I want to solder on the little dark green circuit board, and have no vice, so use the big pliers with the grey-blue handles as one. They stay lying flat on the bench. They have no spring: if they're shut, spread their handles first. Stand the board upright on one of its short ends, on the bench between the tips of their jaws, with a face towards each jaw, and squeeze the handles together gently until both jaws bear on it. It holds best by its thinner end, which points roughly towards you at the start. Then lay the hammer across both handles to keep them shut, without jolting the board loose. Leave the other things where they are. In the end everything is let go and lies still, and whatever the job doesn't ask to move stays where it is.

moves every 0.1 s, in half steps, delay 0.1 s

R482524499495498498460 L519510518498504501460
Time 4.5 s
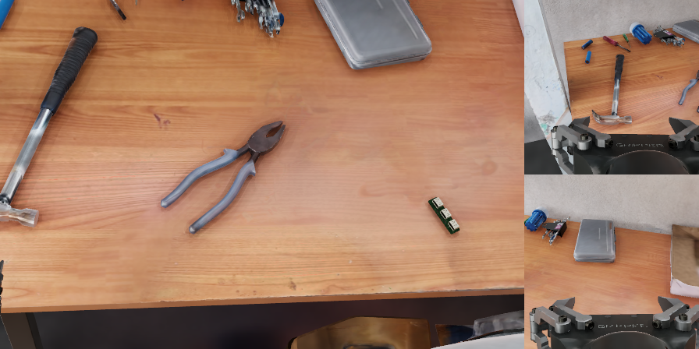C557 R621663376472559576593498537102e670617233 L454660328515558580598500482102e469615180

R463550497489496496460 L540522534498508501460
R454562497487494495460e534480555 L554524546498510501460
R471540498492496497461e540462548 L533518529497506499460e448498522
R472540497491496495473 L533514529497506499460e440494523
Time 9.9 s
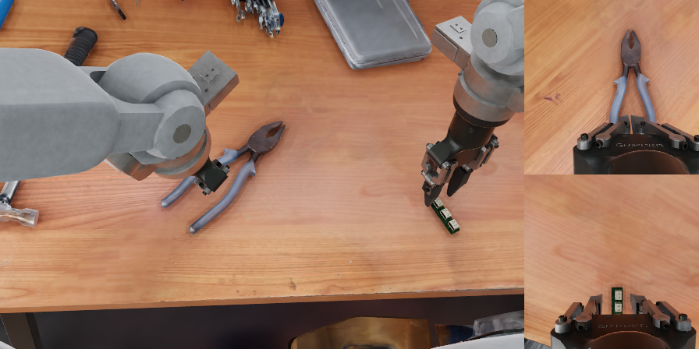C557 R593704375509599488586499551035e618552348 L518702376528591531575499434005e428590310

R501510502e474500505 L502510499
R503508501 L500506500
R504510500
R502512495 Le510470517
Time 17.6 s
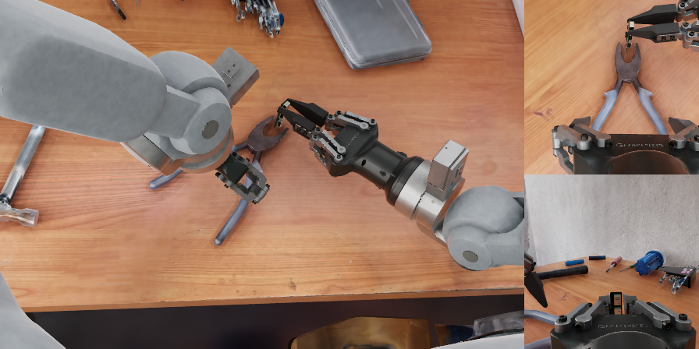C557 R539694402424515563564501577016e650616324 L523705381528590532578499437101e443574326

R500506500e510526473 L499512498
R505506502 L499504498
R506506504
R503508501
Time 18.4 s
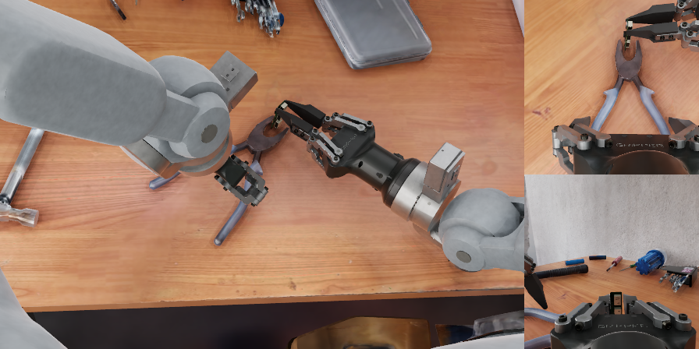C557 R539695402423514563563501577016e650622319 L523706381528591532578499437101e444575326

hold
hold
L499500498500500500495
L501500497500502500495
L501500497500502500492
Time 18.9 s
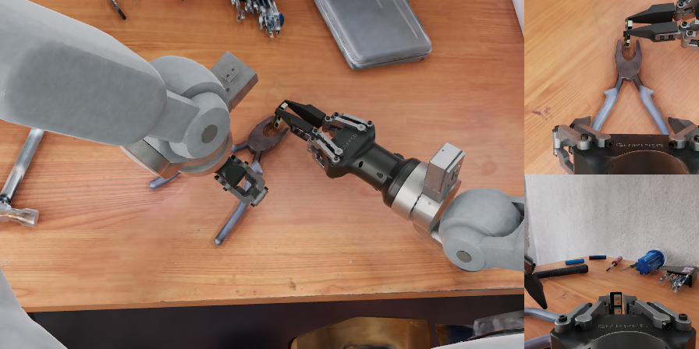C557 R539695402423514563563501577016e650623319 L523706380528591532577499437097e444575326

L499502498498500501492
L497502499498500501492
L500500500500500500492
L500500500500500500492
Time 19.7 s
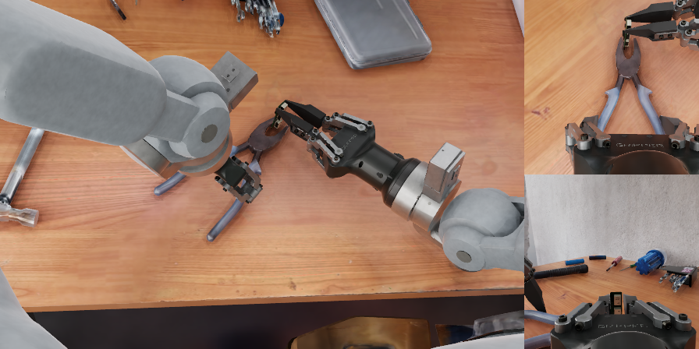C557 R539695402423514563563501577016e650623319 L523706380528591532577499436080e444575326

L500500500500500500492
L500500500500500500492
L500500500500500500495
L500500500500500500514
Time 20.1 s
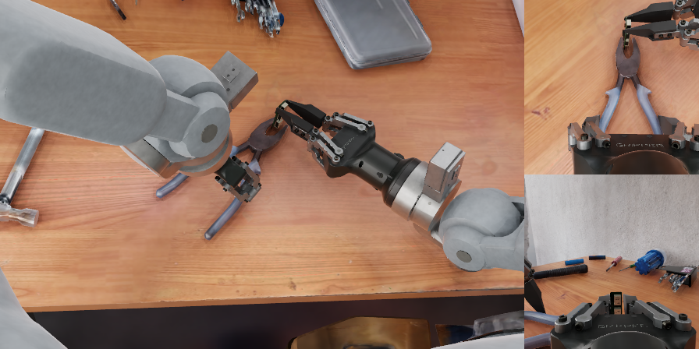C557 R539695402423514563563501577016e650623319 L523706380528591532577499436077e444575326

L500500500500500500508
L500500500500500500505
hold
hold
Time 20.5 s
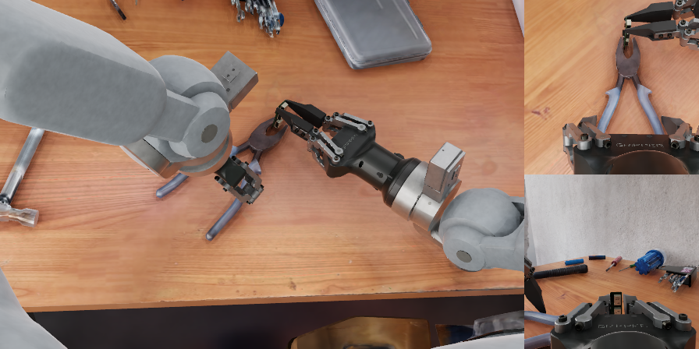C557 R539695402423514563564501577016e651623319 L523706380528591532577499436085e444575326

hold
R503500501
R505500502
R507500506
R510500507e506514480
R508500507e506514480
R508500507
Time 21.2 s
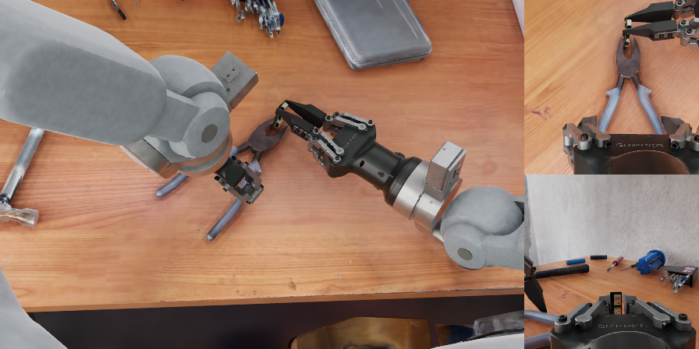C557 R539695402423514562563501578016e651624317 L523706380528591532577499436085e444575326

R505500506
R504500505
R504500505
R503500503
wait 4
R503500503500500500506 L500500500500500500495
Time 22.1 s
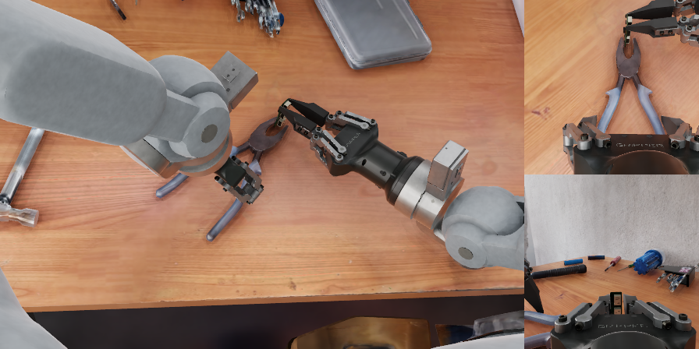C557 R540695403423514563563501577016e651624316 L523706380528591532577499436085e444575326

R506500504 L500500500500500500495
R506500504 L500500500500500500492
Re503506492 L500500500500500500492
Re500506491 L500500500500500500492
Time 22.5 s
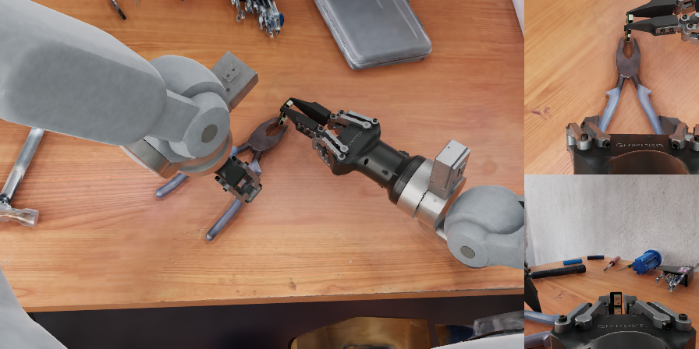C557 R541695403423515563563500577016e652624316 L523706380528591532577499436076e444575326

L500500500500500500492
L500500500500500500492
L500500500500500500492
L500500500500500500492
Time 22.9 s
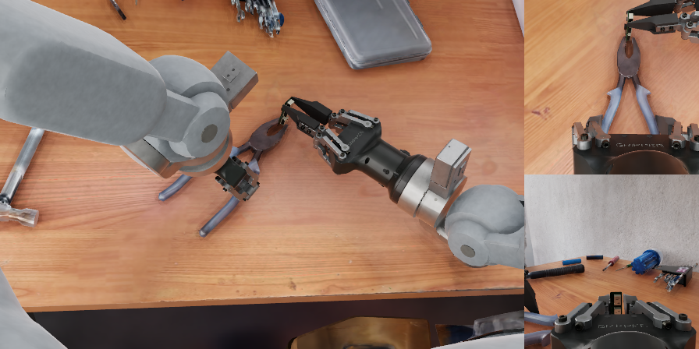C557 R541695403424514563564501577016e652625315 L523706380528591532577499436070e444575326

L500500500500500500495
L500502500500500500495
L500502500500500500506
hold
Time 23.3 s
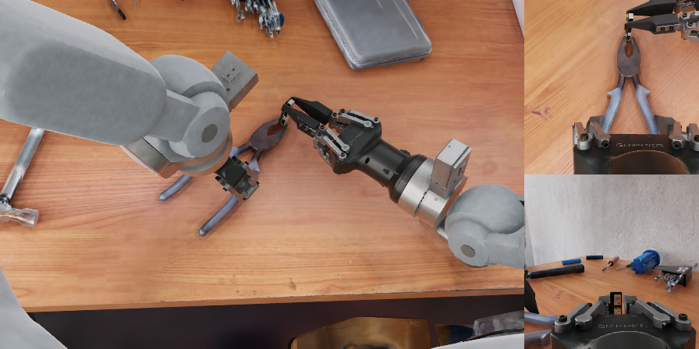C557 R541695404424514563564501577016e652625315 L523706380528591532577499436069e444575326

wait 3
R497500499500500500529 L500500500500500500516
R497500499500500500529 L500500500500500500516
R498498501500500500522 L500500500500500500512
R498496501500500500507
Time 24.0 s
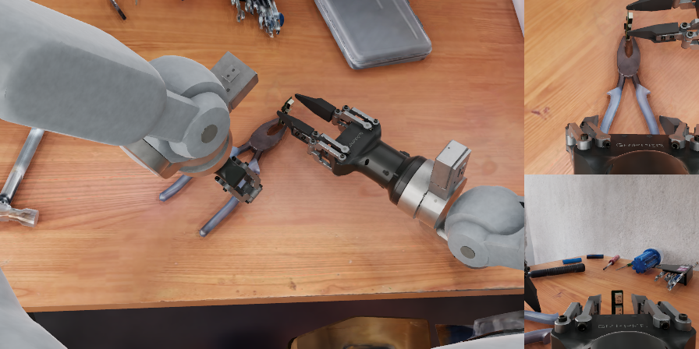C557 R541696403423515563563501577041e652625315 L523706380528591532577499436082e444575326

R498496501
hold
R502498504
hold
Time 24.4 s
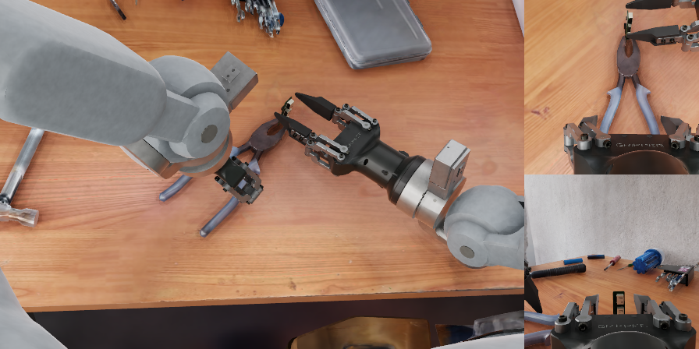C557 R540695403423515562563501577044e652625315 L523706380528591532577499436083e443574326

R512498492 L494470501498498501500
R521498484 L486442502496494502500
R524498480 L486428508496494502500
R525498482e523506468 L469452510495492503500
R526494484e524508465 L444474512491488504500
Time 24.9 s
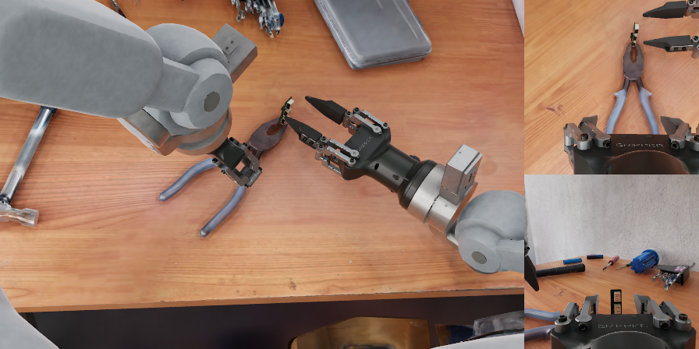C557 R544694400423515562563500578044e656624312 L519696381525592529580498440083e440568324

R528490489 L429484513490486507500
R525486493 L427486518492486506500
R522484496 L427490518491486504500
R524482500e520498476 L424494517491486504500e497468495
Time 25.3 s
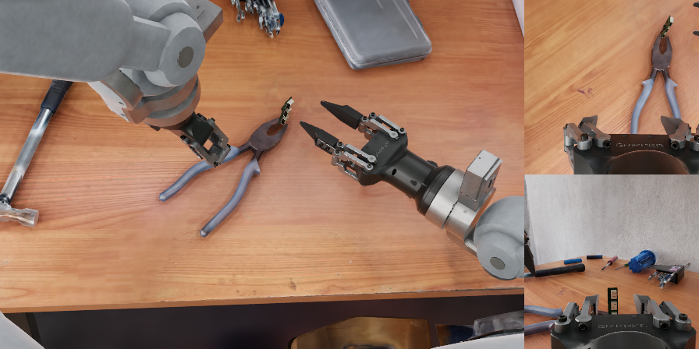C557 R549693399423515563563501577044e659623308 L507694382519595525585497447083e437564321

R524480504e519500474 L425492519492488506500e505464497
R527480505 L423492520492488506500
R525482506 L427492518492488506500
R523480507 L422492518492486506500e506474499
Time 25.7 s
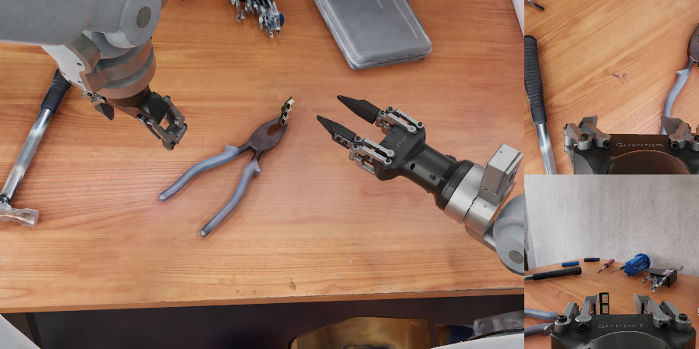C557 R555689399423515563563501577044e663622304 L491693385513597519589496455083e437559320

R523478507 L425492519491486504500e513470505
R523476507e515496480 L423492520492488506500
R523478507e514498478 L422492518492486506500
R523480507 L429492517492486506500
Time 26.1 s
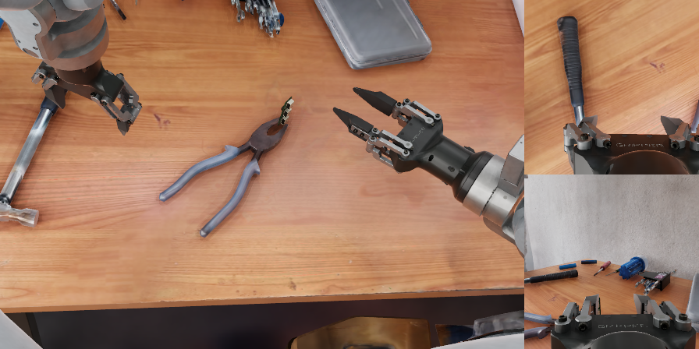C557 R559686401423515562563501577044e666620303 L478693388509599513593496463083e438556320

R520486504 L436492518494488505500e521480512
R515488504 L454494515495492503500e529474515
R507492501 L461502511495494504500
R503494503 L468512508494492505500
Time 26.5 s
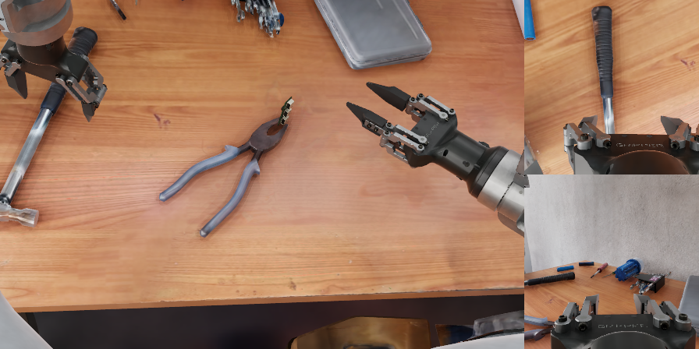C557 R562684401424515563563501577044e668619301 L467692390506599509595497469083e442553322

Re499510489 L478518504493492503500e535498524
Re499512487 L482514504495494503500
L480510505497496503500
R497500497 L487510501499496503500e532494516
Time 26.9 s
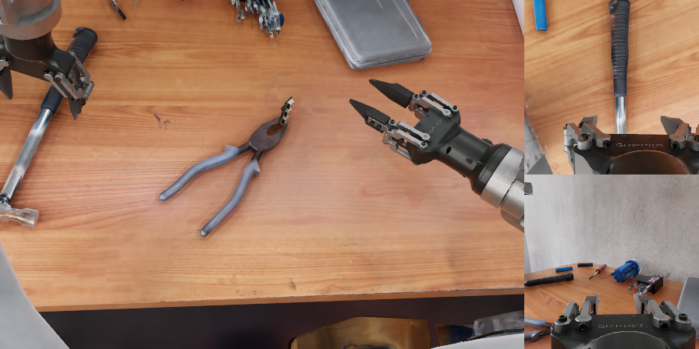C557 R563683402424515563564501577044e668619299 L463695391504600505597498474083e447553325

L492510502498496501500e540490519
L486506502496496502500
L483506506
L490506502499498503500e534496515
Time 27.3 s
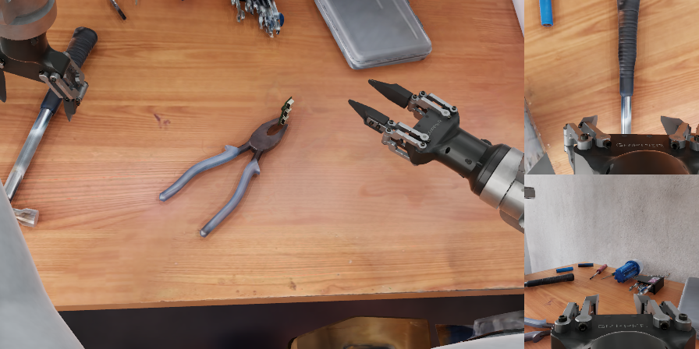C557 R562683402424515563564501577044e668620299 L461697392503600504597498477083e453552329

L497504499e533492514
L496498502
L496498502
hold
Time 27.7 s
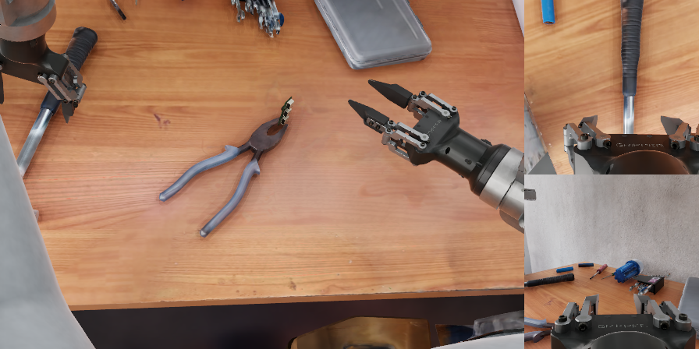C557 R562683402423515563563501577044e668620299 L461697391502600503597499477083e456552330

hold
hold
L500512496500502500460
L502522490500504500460
L503524488497504499466
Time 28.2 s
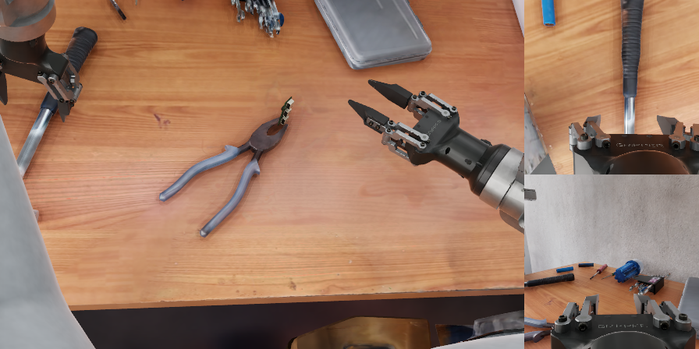C557 R562683402423515563563501577044e668620299 L460698391502600504597499476065e456552330

L502522490497502499485e532506516
L498520496500500500495e537504518
L497518497
L497512495
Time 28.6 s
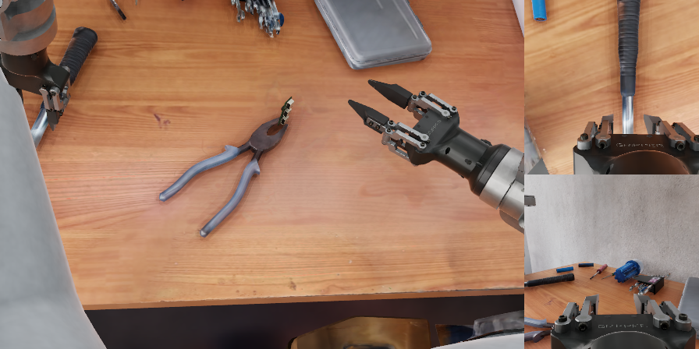C557 R562683402423515563563501577044e668620299 L460703390502600503597499475041e461554333

L504510498
L503512501e519506509
L502516499e522510510
L499516498
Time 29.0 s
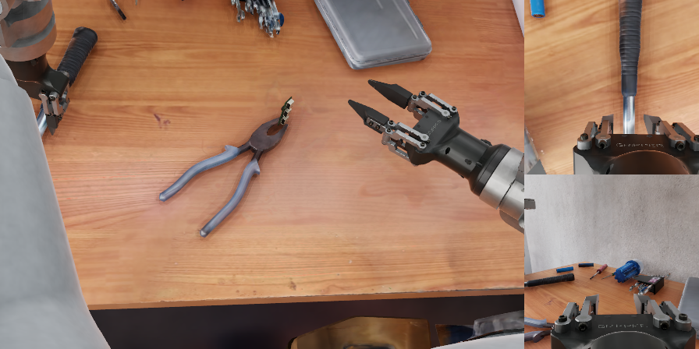C557 R562683402423515563563501577044e668620299 L461704390502600503597498476041e462555333

L499510498
L504504498
hold
hold
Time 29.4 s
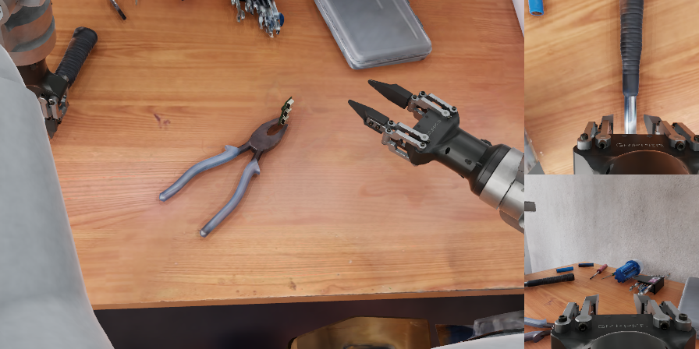C557 R562683402423515563563501577044e668620299 L461706390502600503597499475041e463556334

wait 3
L499502498500500500460
L499502498500500500460
L499502498500500500471
L499500498498500501486
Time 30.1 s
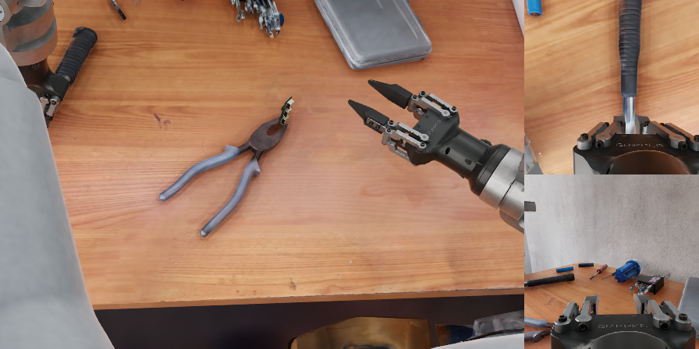C557 R562683402423515563563501577044e668620299 L461706390502600503597499475015e463556334

L499500498498500501486
L499500498500500500486
hold
hold
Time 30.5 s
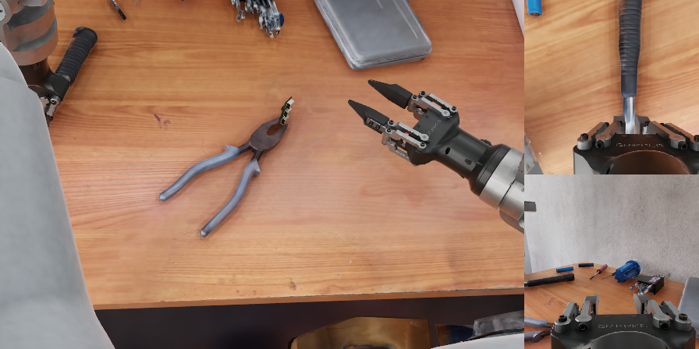C557 R562683402423515563563501577044e668620299 L461706390502600503597499475015e463556334

hold
hold
L502456499500496500490
L505412497500490500490
L526412504502480499490
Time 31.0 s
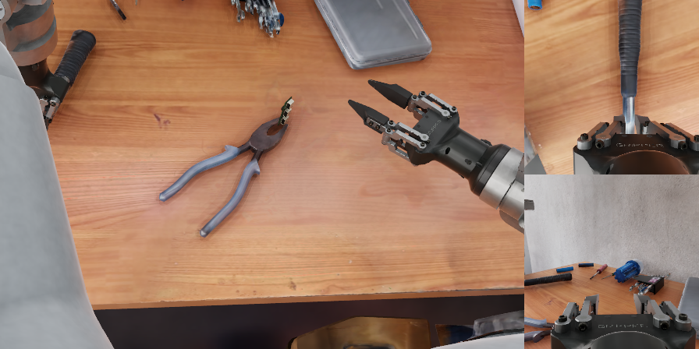C557 R562683402423515563563501577044e668620299 L461702388502600501597499477015e463553333

L546440499503472501490
L567478478500468500490
L577488480501466497490e484486490
L576492483502466499490e387542464
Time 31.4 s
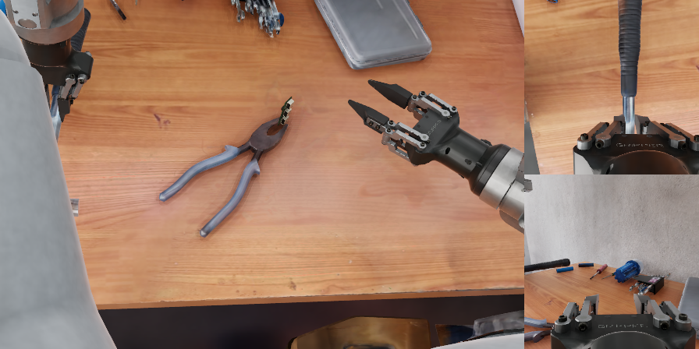C557 R562683402423515563563501577044e668620299 L469692385500600502600500499015e462545330

L578492484501466497490
L562492491502476495490e370608452
L570486494503474492490e404626454
L572488493505466496490
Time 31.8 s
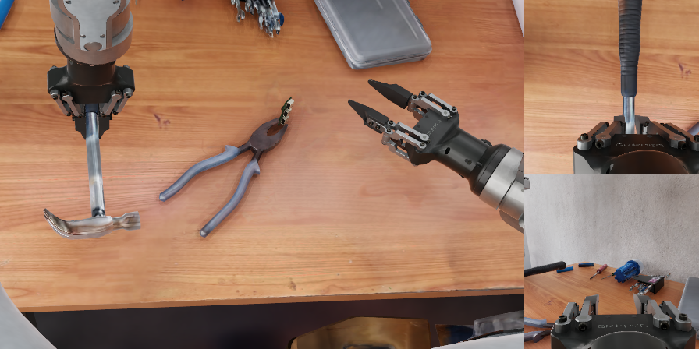C557 R562683402423515563563501577044e668620299 L479692381498600502598501519015e441560322

L561494489502478495490
L563494489500480496490e491578489
L563490493502468499490e498588490
L557494489502478495490
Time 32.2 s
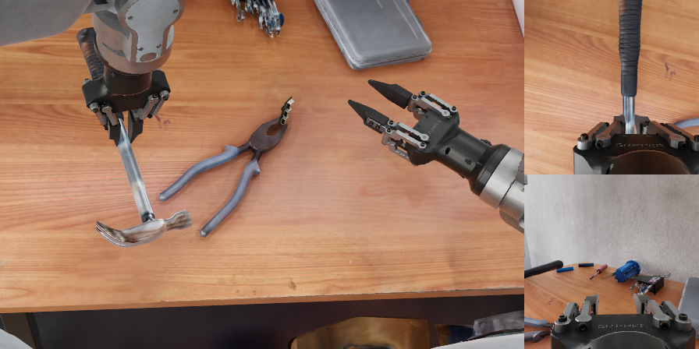C557 R562683402423515563563501577044e668620299 L490692378498600503593501538015e434579318

L557492489500478496490
L561492489502468499490
L555492490501480497490
L556494488501480497490e517544503
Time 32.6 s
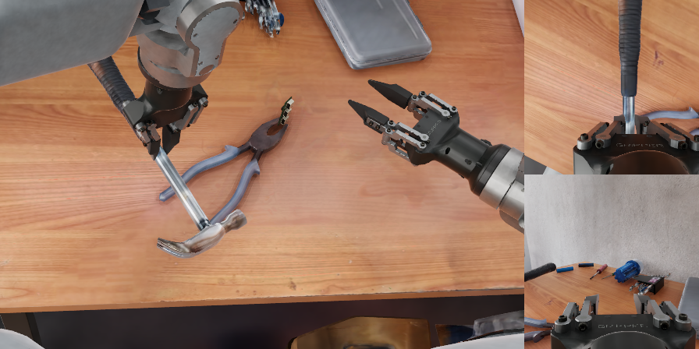C557 R562683402423515563563501577044e668620299 L501692374499600503584500554015e436589318

L553494491502468499490e523554503
L554496488500480496490
L542500492501484497490
L534506498502478499490
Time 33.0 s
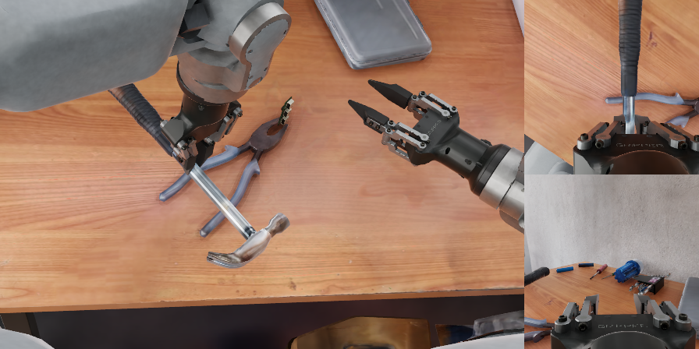C557 R562683402423515563563501577044e668620299 L509692371498600502575500567015e440597319

L537506494502482499490e522542499
L522510499502488499490e515546493
L514514502501492497490
L508516503
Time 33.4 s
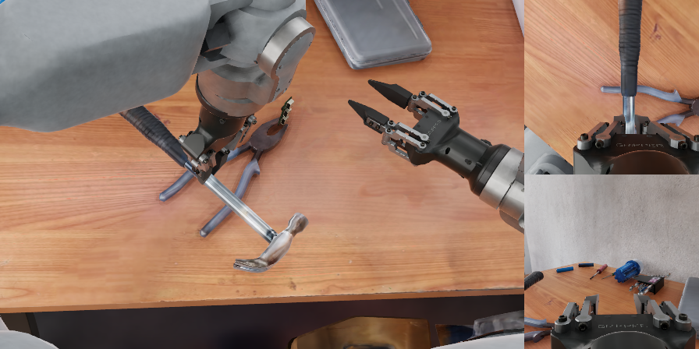C557 R562683402423515563563501577044e668620299 L514695369498600503567499574015e442603319

L506512508501496497490
L505510506
L505508506500496500490e508522494
L505508506e508524494
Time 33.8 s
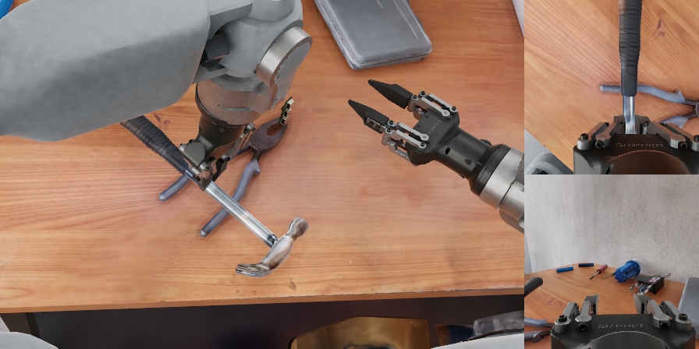C557 R562683402423515563563501577044e668620299 L514699370498600503566500575015e443606318

L508508503501496497490
L505502506
L503498507
L502494508
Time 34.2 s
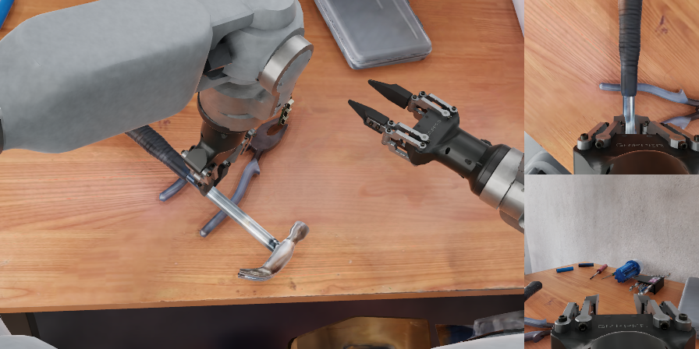C557 R562683402423515563563501577044e668620299 L515700369498600502565499576015e444609317

L502494508
L502494508
L502494508
L501496506
L500498504
hold
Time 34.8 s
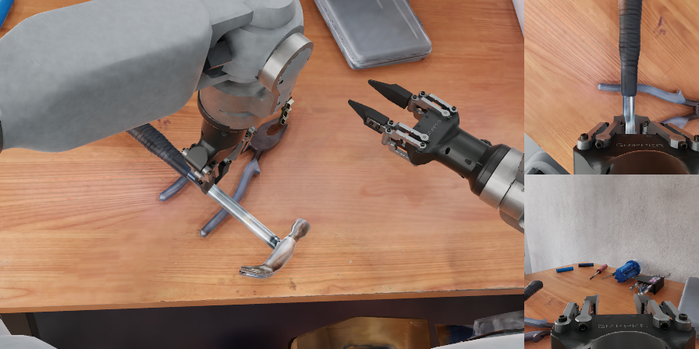C557 R562683402423515563563501577044e668620299 L515700370499600503564499576015e444609317

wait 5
L500504500
L500510500
L501510497
L500512496
L502512495
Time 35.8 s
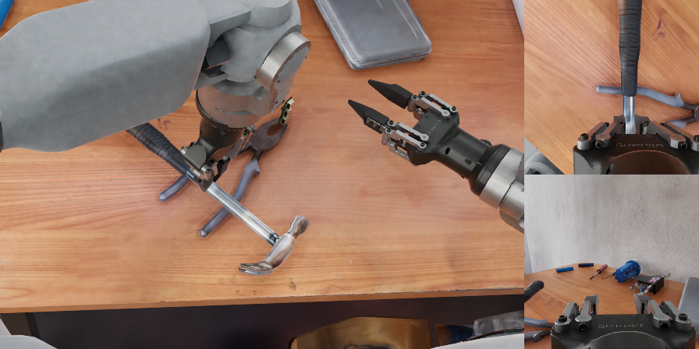C557 R562683402423515563563501577044e668620299 L515701371499600503564498577015e444609317

L502512495
L502510495
L502508495e507514497
L502508495e506514495
